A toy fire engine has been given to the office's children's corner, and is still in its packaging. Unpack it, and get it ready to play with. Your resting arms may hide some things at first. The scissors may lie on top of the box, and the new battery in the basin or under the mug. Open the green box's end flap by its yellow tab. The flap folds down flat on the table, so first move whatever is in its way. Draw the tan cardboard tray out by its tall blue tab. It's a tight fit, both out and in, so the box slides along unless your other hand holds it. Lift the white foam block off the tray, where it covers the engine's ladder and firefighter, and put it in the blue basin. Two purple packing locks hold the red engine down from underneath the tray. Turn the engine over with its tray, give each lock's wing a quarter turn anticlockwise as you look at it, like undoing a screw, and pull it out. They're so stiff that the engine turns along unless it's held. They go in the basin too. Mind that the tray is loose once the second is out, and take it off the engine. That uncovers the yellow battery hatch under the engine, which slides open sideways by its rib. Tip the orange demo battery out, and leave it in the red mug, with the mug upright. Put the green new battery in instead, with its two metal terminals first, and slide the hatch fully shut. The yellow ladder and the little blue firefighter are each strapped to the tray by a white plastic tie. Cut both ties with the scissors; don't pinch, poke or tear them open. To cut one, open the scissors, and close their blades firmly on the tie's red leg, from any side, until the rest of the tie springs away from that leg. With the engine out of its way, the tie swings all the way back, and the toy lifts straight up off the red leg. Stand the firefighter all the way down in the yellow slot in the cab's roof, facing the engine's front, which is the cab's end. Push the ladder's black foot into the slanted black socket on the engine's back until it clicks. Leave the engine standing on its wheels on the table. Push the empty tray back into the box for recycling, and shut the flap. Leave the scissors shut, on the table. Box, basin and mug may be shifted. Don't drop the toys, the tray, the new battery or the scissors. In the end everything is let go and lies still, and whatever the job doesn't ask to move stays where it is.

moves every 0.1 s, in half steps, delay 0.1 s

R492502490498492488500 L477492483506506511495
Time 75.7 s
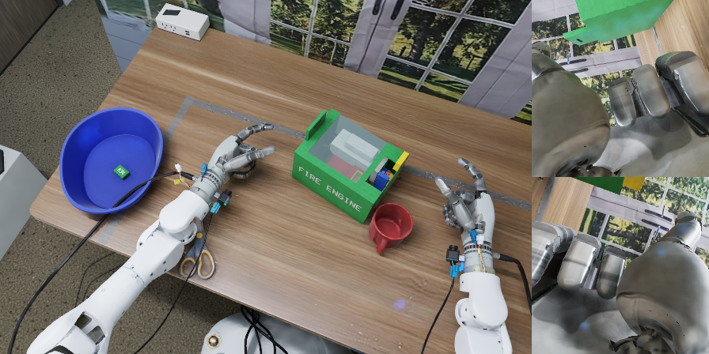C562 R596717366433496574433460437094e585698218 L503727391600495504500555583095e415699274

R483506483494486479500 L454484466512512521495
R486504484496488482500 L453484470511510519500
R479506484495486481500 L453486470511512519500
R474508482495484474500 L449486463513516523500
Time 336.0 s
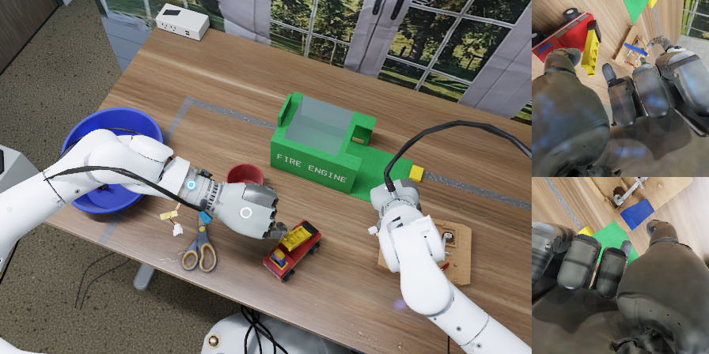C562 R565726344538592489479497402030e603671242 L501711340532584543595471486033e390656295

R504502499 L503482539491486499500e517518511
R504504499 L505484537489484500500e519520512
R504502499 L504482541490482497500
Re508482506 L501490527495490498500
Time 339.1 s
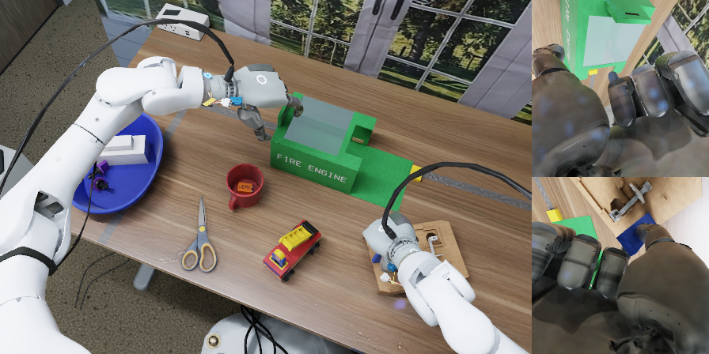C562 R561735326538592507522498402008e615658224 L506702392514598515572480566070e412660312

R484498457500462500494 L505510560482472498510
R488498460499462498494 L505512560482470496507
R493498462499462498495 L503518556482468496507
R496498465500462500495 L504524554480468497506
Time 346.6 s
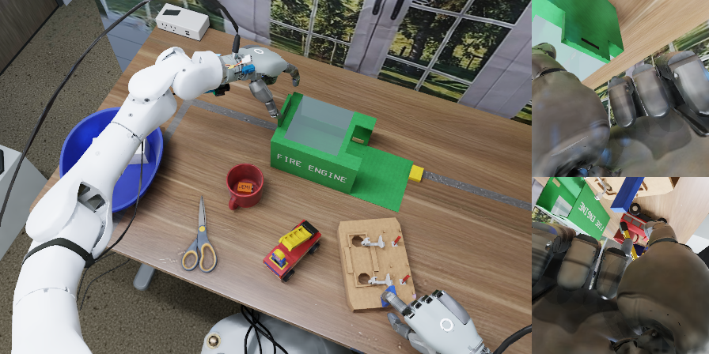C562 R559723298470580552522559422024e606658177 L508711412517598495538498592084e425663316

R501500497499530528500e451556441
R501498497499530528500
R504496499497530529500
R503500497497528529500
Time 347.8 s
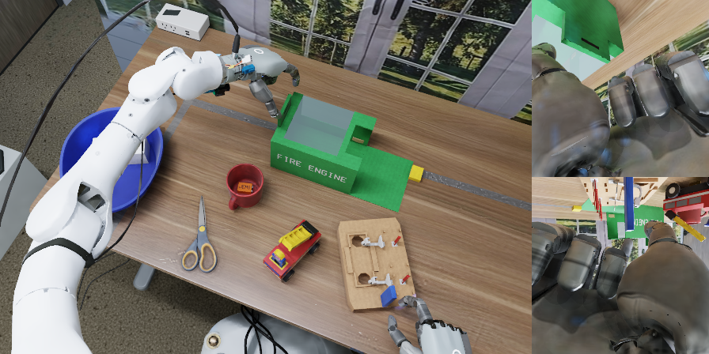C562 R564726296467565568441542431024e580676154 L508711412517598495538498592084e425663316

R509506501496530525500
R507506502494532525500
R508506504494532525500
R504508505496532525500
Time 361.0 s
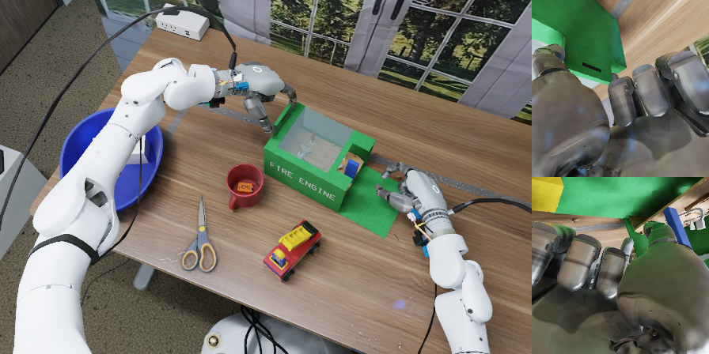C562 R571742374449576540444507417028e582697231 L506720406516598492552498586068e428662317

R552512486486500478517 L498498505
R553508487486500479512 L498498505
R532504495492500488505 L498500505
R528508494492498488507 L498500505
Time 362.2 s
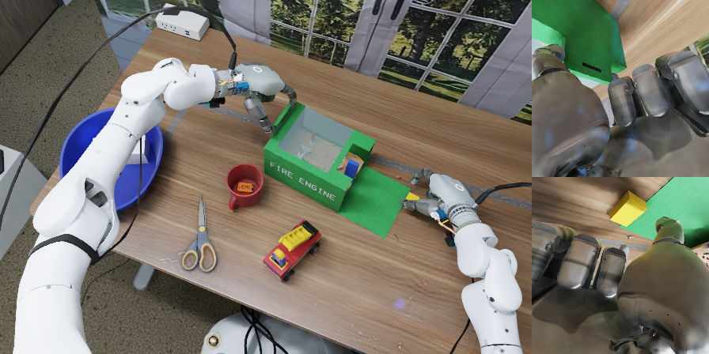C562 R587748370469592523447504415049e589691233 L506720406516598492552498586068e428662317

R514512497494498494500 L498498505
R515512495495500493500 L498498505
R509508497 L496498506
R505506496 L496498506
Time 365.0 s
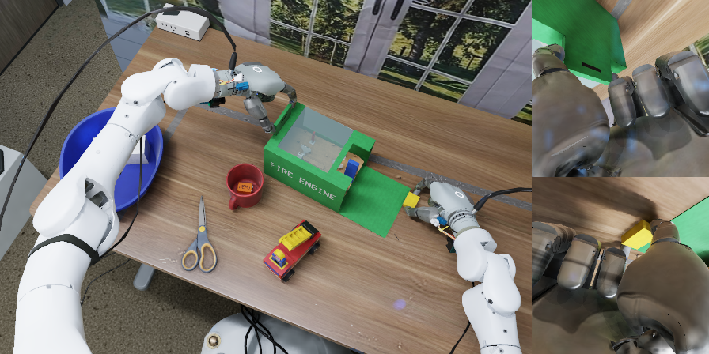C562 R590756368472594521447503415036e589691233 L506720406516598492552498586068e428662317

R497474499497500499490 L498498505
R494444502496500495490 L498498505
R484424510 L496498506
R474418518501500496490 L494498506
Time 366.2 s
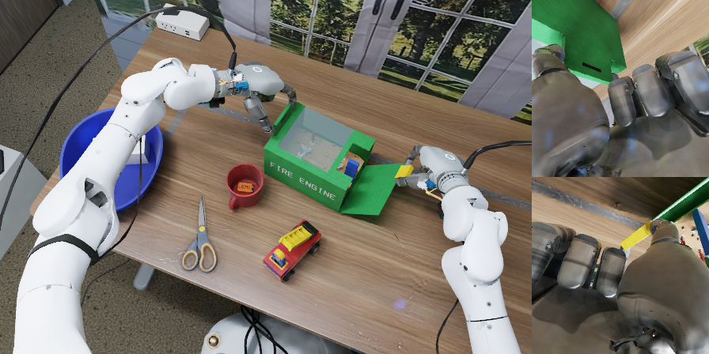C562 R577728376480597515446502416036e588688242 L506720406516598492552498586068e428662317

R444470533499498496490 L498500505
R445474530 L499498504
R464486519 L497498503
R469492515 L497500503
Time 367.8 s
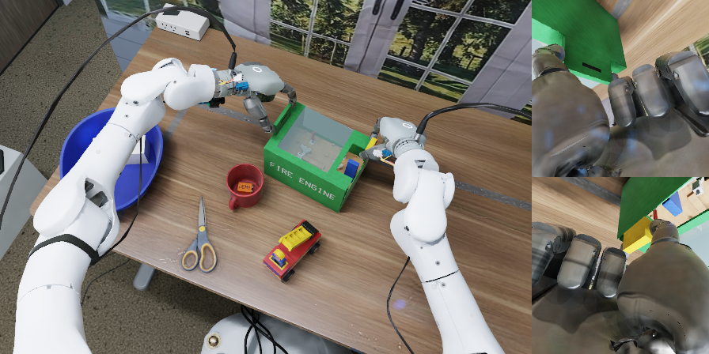C562 R559722387484598513447503415036e579683256 L506720406516598492552498586068e428662317

L497498503
L497498503
L497500503
L497500503
L497500503
L497500503
L497500503
L497500503
L497500503
L499500503
L499498503
R500500500500498500521 L499500503500498500522
R500500500500498500521 L500500500500498500522
R509460495500500500518 L500460500500498500518
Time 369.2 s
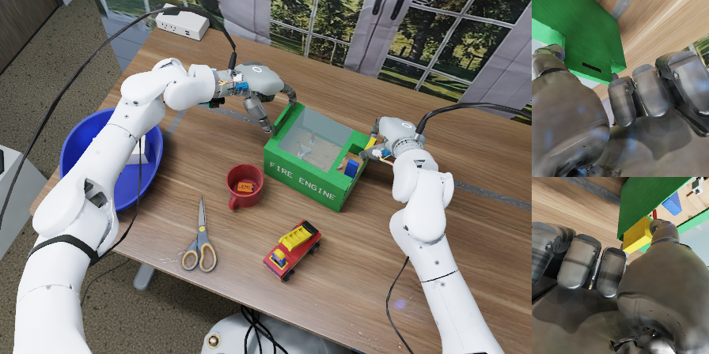C562 R557722387483598513448502415048e580683256 L506720406516598493551498586081e426662317

R528422490 L501418497
R548426491 L485424505
R559454492 L468454505
R560482485 L453476504
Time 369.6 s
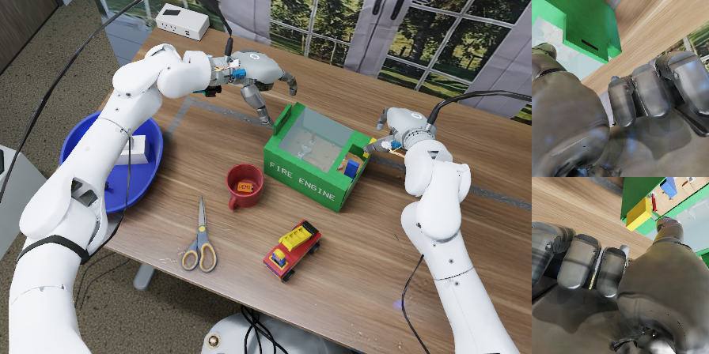C562 R562710385484598513448502415051e584680256 L502709406516598492550499586083e422660316

R560484483 L455478504
R556484484 L458480502
R551486488 L463482505
R541490490 L470484504
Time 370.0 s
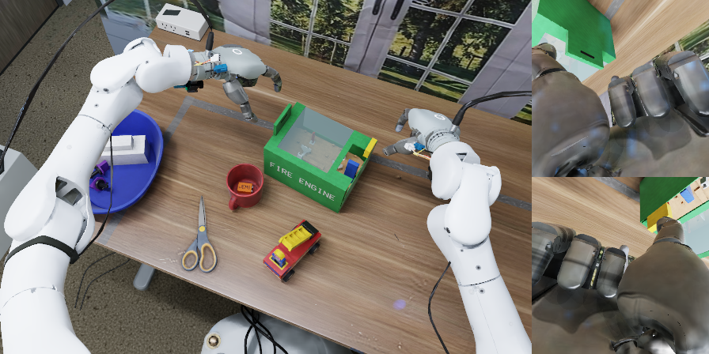C562 R571707382484598513448503415051e589679253 L494706406516598492551499586083e419659316

R530496494 L482488502
R526498495 L484490504
R526498495 L486490503
R530496494 L484488504
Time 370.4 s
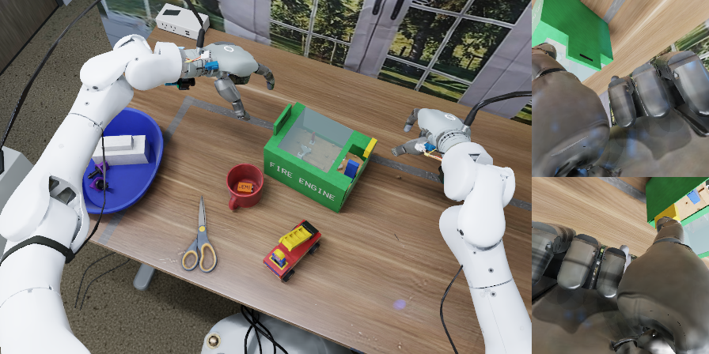C562 R574706381484598513448503415051e591678251 L491705406516598492551499586083e417658316

R528496494 L484488504
R528498494 L484488504
R527498492 L484490502
R523498494 L486490503
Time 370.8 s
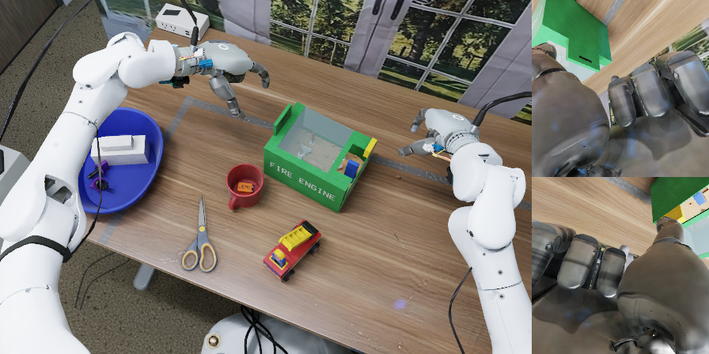C562 R577705379484598513448503415051e592678250 L489704407516598492551499586083e416657315

R518500498 L492494503
R515502499 L498496501
R513502500 L498496501
R515502499 L498496501
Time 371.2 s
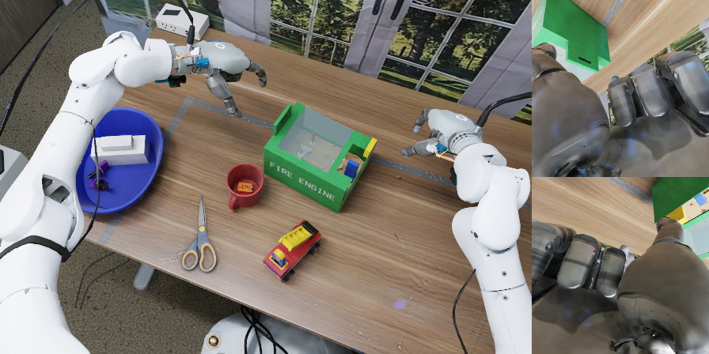C562 R578704379484598513448503415051e593678250 L488703407516598492551499586083e416657315

R515502499 L500494500
R515502499 L500496500
R515502499 L500496500
R515502499 L500496500
R510502499 L500496500
R506502500 L500496500
L500496500
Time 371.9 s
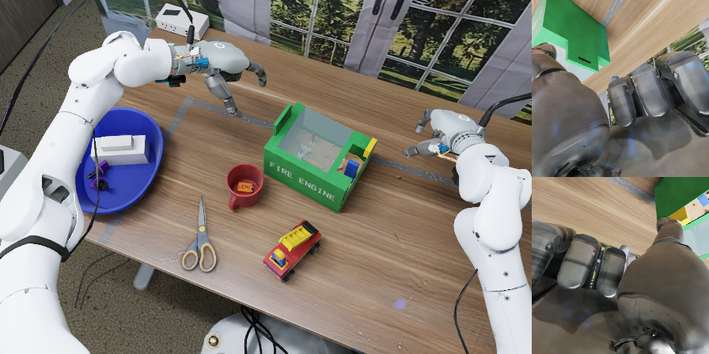C562 R579704379484598513447503415051e593678249 L487703407516598493551499586083e416657315

L500496500
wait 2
R490516501506500506487 L521504499
R478532504511502513487 L540512498
R467544501512502517481 L552520496500502500500
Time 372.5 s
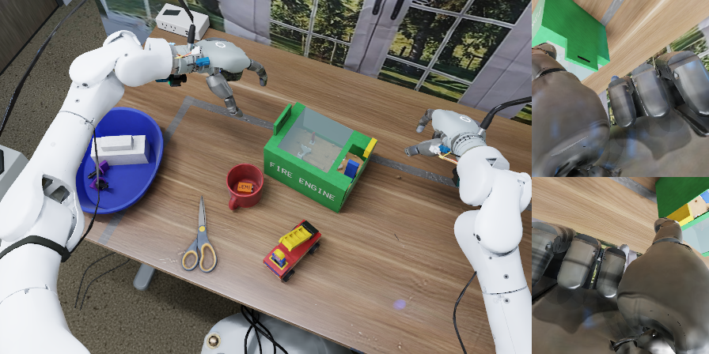C562 R578707380480596518446504416040e592681247 L490703407516598493550498586083e417657316

R465544502512500517487 L553524494
R467542501512500517482 L551524494498502501500
R469542503512502517486 L551522494
R469544503512502515485 L550520497
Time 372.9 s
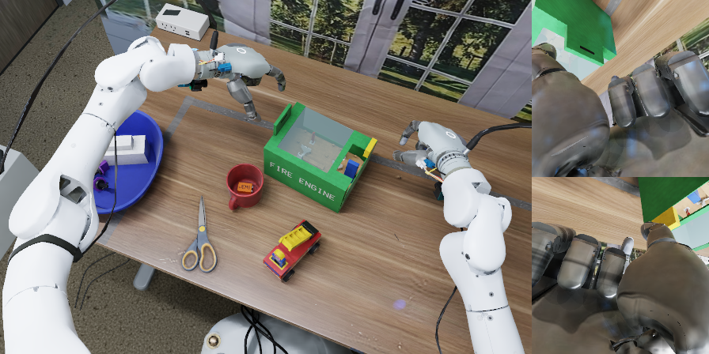C562 R571714381469591527445507417011e587688243 L501707406516598492552498585083e422659317

R470544504509502514490 L547520500500502500500
R469540509505500507500 L530532500
R469536513 L508544499
R478520510 L496554499
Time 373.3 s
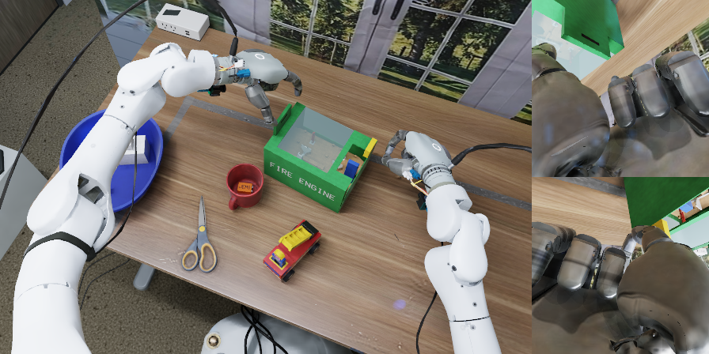C562 R566722383465588532444507417000e583692241 L507712406516598493553497585083e427660318

R489506504 L499556498
R501496504 L501540496
R501496502 L499520496
R499496503 L498506501498498501460
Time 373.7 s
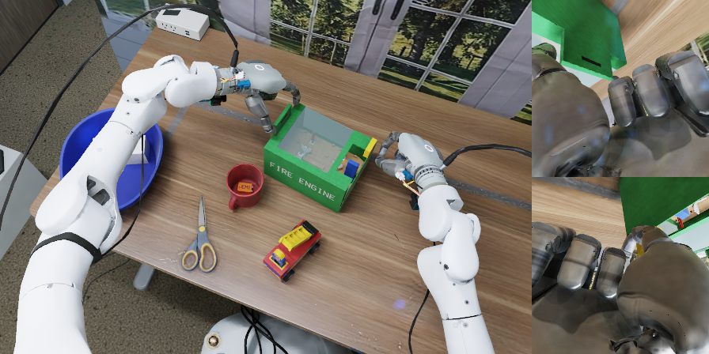C562 R564724383465588531444507417000e582692241 L507719406516598493553498585083e429661318

R499496503 L500504500500498500460
R499496503 L500504500500500500460
R499496503 L499504498500500500460
R499496503 L500504500498500501460
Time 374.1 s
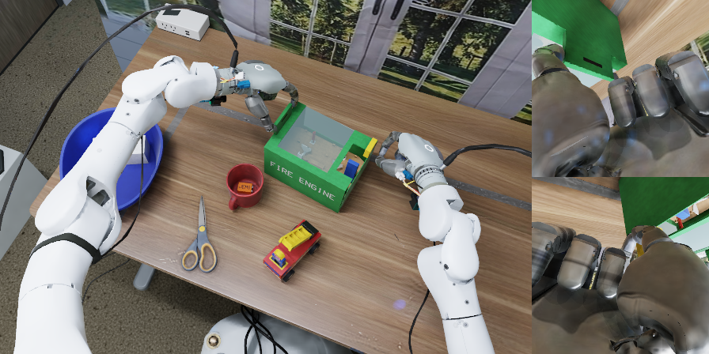C562 R564723383465588531444507417000e581692242 L507719406516598493553498585068e429661318

R488498508 L500504500
R476500515 L500504500
R473500514 L500504500
R483500511 L500504500
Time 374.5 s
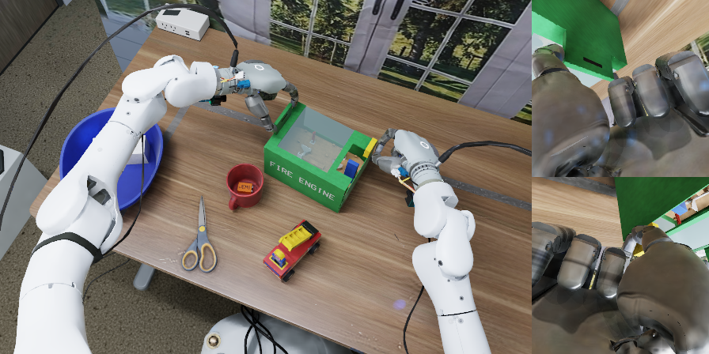C562 R561723386465588531444507417000e580692243 L507719406516598492553498585068e429661318

R490500508 L499504498
R487500507 L501504497
R488500502 L501504497
R490498501 L503504497
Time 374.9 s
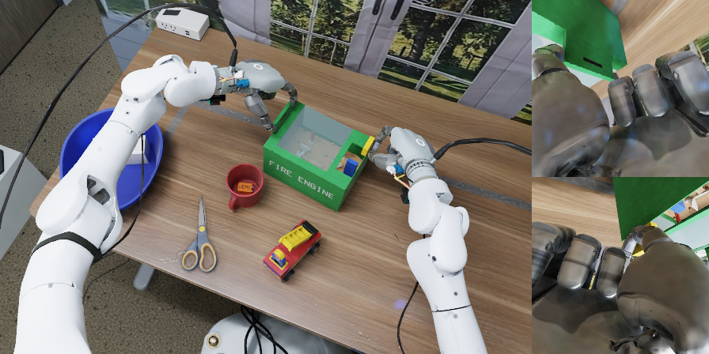C562 R560723387465588532444507418000e579692244 L506719406516598492552498585068e429661318

R498500494 L503504497
R505500490 L503504497
R509498488 L503504497
R513500489 L503504497
R514502491 L503504497
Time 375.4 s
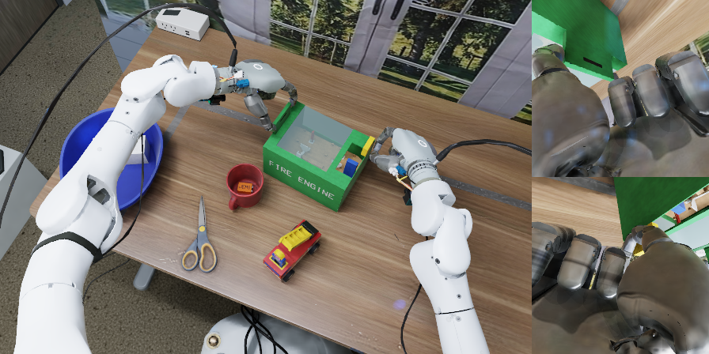C562 R562723385465588532444507417000e580692243 L506719406516598492552498585068e429661318

R511502490 L503504497
R511502490 L503506497
R508502493 L503506497
R502502495 L503504497
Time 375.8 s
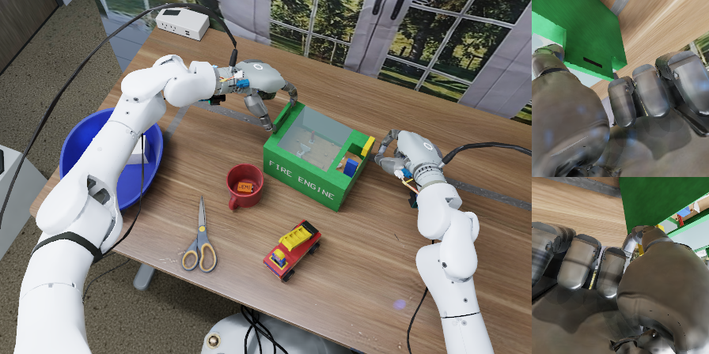C562 R564723384465588532444507417000e581692242 L507719406516598492552498585068e429661318

L501504497
L501504497
L501504497
L501504497
L501504497
L501504497
L501504497
L501504497
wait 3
L499502498500500500522
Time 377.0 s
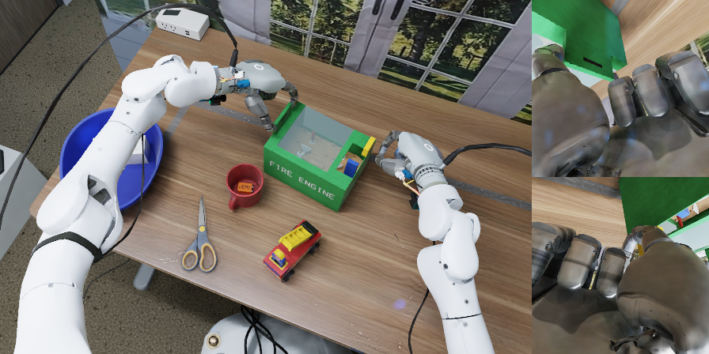C562 R564723384465588531444507417000e582692242 L507719406516598492552498585068e429661318

L499502498500500500522
L500502500500500500518
L499498503
L498494505
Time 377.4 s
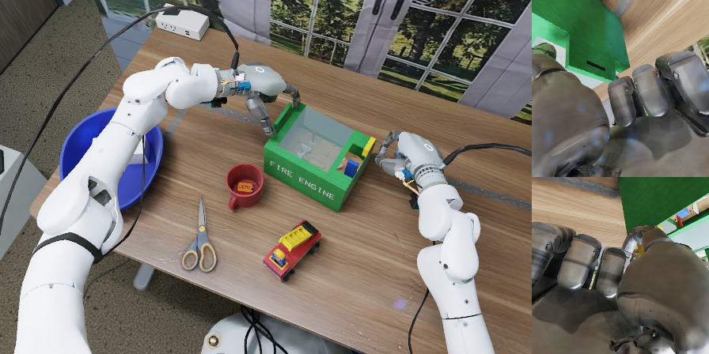C562 R564723384465588531444507417000e582692241 L507720405515598491553499585083e429661318

L496492508
L496492508
R511490494500500500514 L496464508
R521478486500500500508 L498432507
R525474487 L500420511
R526470484501500502505 L481442511
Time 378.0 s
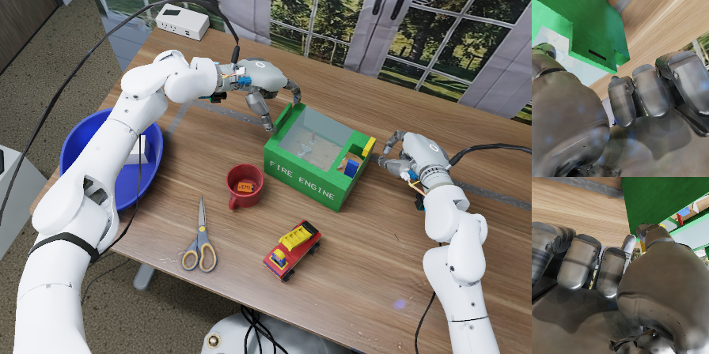C562 R567720382465588531444507417007e584692240 L507712405515598491553500585083e427660318

R531468480501500502506 L459462510
R538464480502502499508 L447470513
R535462479502500499507 L451470511
R529466481500500500509 L455472510
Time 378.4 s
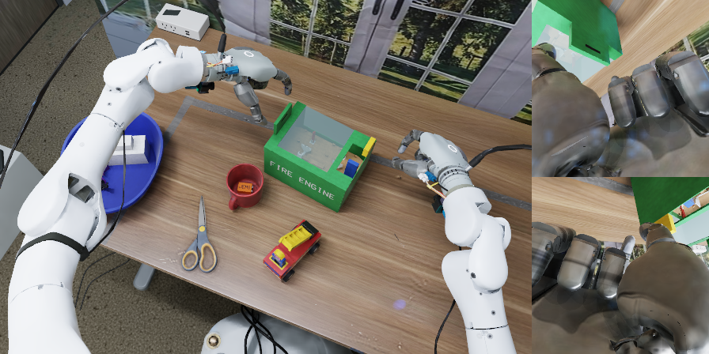C562 R573714377464588531444507417015e588691236 L500708405515598491554499584083e423659317

R528470484500500500507 L457474511
R521476488 L464476511
R513486493 L478482510
R509488495502500499507 L483484511
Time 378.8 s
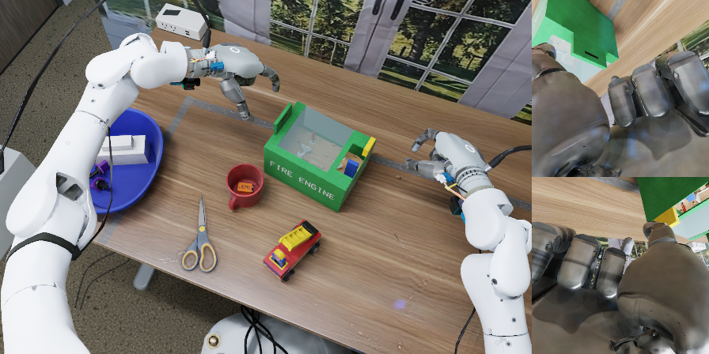C562 R578709375464588531444507417021e591689234 L494705405515598491553499585083e420657317

R508490493500500500507 L482484509
R512490492 L478482510
R511488494 L478482510
R511488494 L480482509
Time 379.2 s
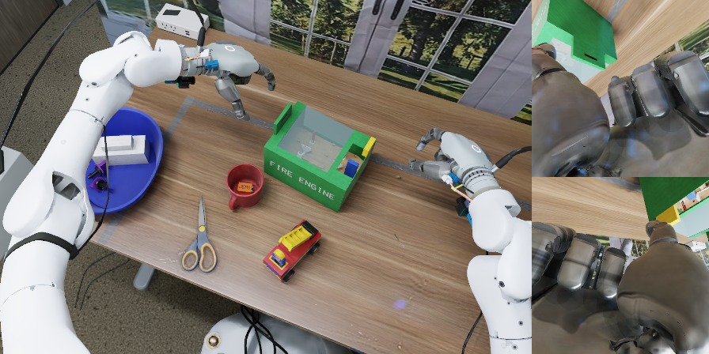C562 R580707373464588531444506417027e592689233 L491704406515598491553499585083e419657317

R511490494 L480484509
R509492495 L483484511
R504496499 L488486508
L492486507
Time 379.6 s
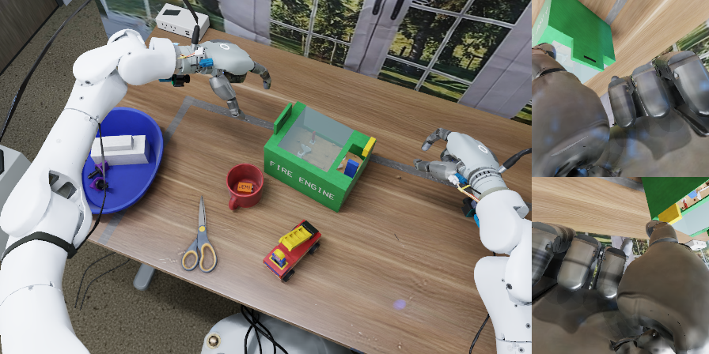C562 R582706372464588531444506417027e593688232 L489703406515598491553499585083e419656317

L494488506
L496490508
L496490508
L496490506
L496490506
L496490506
L496490508
L496490508
L496490506
